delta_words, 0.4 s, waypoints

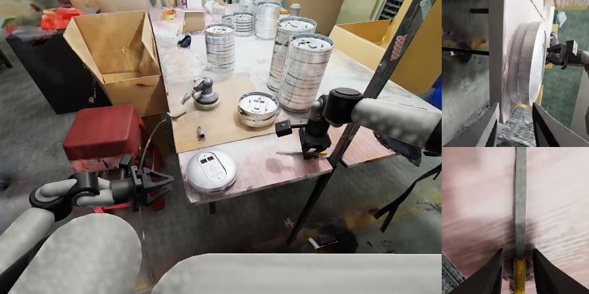R 256 493 454, -1 100 -1, 11 1 99, 28. L -143 474 331, 84 33 42, 30 -94 15, 32. Base. Camera 505, -1 71 70, 100 1 0

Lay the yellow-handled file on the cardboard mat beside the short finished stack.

R left 1 up 2 tipaway 0 close 3 L right 0 tipaway 0 open 1
